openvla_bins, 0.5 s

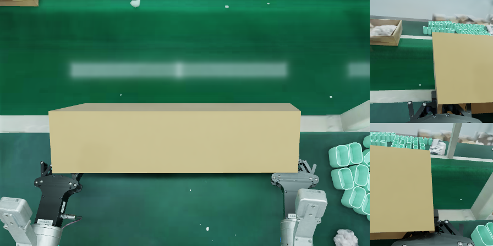R 224 66 726, 9 -90 44, 99 2 -16, 6. L -245 74 719, 10 -90 43, 99 4 -15, 6. Camera 856, 1 -21 -98

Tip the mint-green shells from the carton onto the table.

128 153 121 177 128 128 0 128 153 122 176 129 129 0
